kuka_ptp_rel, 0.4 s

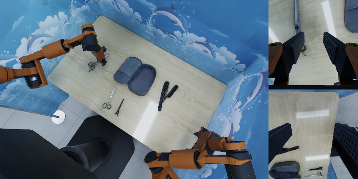R joints 132 -98 -60 -108 -41 138 40, 366 -402 208, -4 0 -100, -100 0 4, 72. L joints -119 -91 133 -83 -18 106 -28, 503 233 79, -1 2 -100, -27 -96 -2, 36. Camera 260 -154 996, 22 13 -97, 54 -84 0

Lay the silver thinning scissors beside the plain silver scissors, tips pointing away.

L: PTP_REL {A1 -2.29, A2 2.29, A3 -4.42, A4 3.79, A5 -1.45, A6 -2.47, A7 10.84}
L: GRIP(37.8)
